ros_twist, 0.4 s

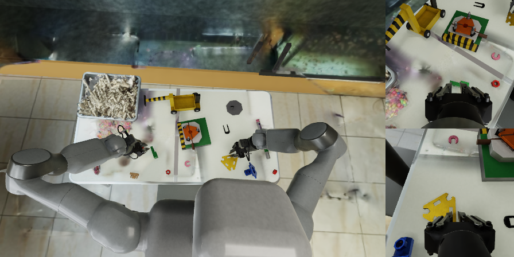R 375 -179 22, -9 34 -94, 97 26 0, 17. L 367 290 130, 26 -33 -90, -79 -62 0, 23. Camera 70 47 1388, 32 0 -95, 5 -100 1

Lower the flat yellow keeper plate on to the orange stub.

right_twist: {linear: {x: -0.001, y: 0.010, z: -0.021}, angular: {x: 0.00, y: 0.00, z: 0.00}}
right_gripper: {position: 0.016}
left_twist: {linear: {x: 0.000, y: -0.001, z: 0.000}, angular: {x: 0.00, y: 0.00, z: 0.00}}
left_gripper: {position: 0.023}
